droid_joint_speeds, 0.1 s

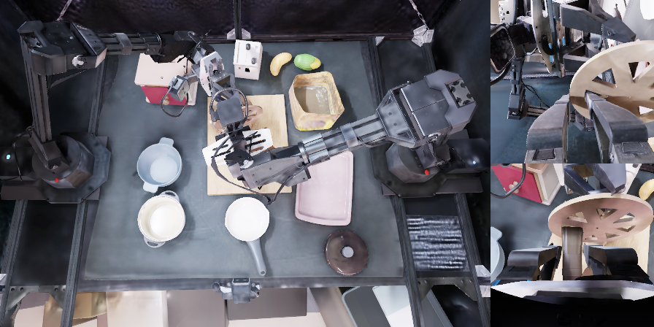R joints 13 22 -5 -49 76 101, 34 19 154, 69 21 -69, 30 -96 1, 24. L joints 38 30 7 -87 94 -144, 83 0 202, -85 -52 1, -1 0 -100, 16. Camera -282 -15 874, 32 0 -95, -2 -100 -1

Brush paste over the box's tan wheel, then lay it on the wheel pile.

[0.00, -0.15, 0.12, -0.02, 0.03, 0.04, 1.00, 0.00, 0.00, 0.00, 0.00, 0.00, 0.00, 1.00]
